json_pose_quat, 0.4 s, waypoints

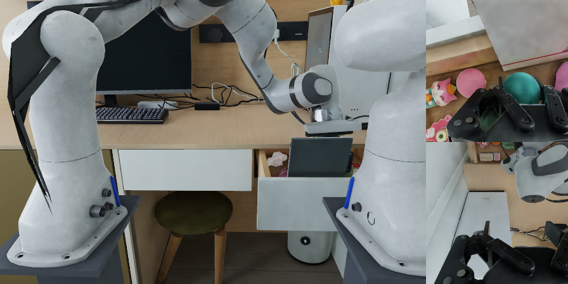R 347 -353 381, 48 1 -88, 0 100 1, 88. L 280 -287 -78, -40 -4 -91, 21 97 -13, 51. Camera -525 -8 348, 94 7 -34, 6 -100 -3
{"right": {"position": [0.347, -0.353, 0.381], "rotation": [0.247, 0.000, 0.969, 0.006], "gripper": 0.088}, "left": {"position": [0.280, -0.287, -0.078], "rotation": [0.202, -0.118, -0.971, 0.044], "gripper": 0.051}}

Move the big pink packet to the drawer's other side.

{"left": {"position": [0.288, -0.241, 0.057], "rotation": [0.207, -0.123, -0.970, 0.039], "gripper": 0.012}}
